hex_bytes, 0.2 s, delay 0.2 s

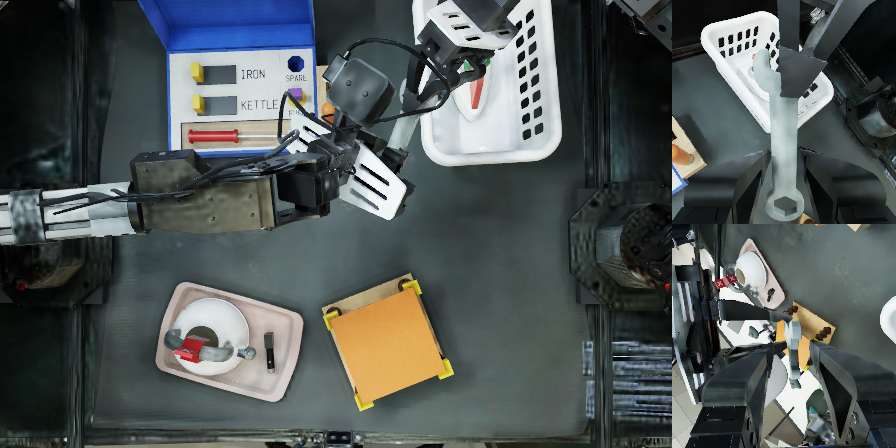R 87 568 160, -50 70 -51, 61 70 36, 31. L 62 606 112, 61 71 35, 74 -35 -57, 21. Camera 857, -1 100 4, 100 1 0

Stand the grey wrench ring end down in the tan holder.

7F580B803800800800869800800800800800800FFF
